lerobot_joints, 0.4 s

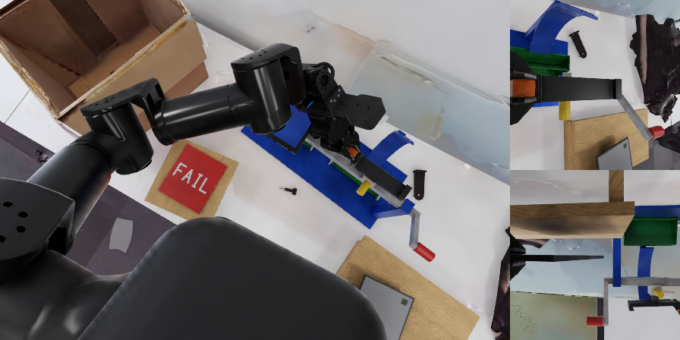R joints 45 -43 49 -90 24 33 -89, 68 -332 128, 99 -17 0, 0 -1 100, 5. L joints -37 21 -53 -98 0 41 -67, 417 -75 278, -12 -69 -71, -99 17 1, 16. Camera 159 20 966, 17 9 -98, 47 -88 0
{"right_j1.pos": 45.3, "right_j2.pos": -43.0, "right_j3.pos": 48.8, "right_j4.pos": -89.5, "right_j5.pos": 24.5, "right_j6.pos": 33.3, "right_j7.pos": -88.7, "right_grip.pos": 5, "left_j1.pos": -36.7, "left_j2.pos": 21.4, "left_j3.pos": -52.5, "left_j4.pos": -98.0, "left_j5.pos": -0.1, "left_j6.pos": 41.4, "left_j7.pos": -67.0, "left_grip.pos": 15}

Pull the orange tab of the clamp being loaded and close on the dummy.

{"right_j1.pos": 54.6, "right_j2.pos": -45.8, "right_j3.pos": 40.9, "right_j4.pos": -104.8, "right_j5.pos": 32.1, "right_j6.pos": 34.5, "right_j7.pos": -79.4, "right_grip.pos": 0, "left_j1.pos": -36.3, "left_j2.pos": 23.5, "left_j3.pos": -51.5, "left_j4.pos": -98.3, "left_j5.pos": 0.5, "left_j6.pos": 39.9, "left_j7.pos": -67.8, "left_grip.pos": 8}
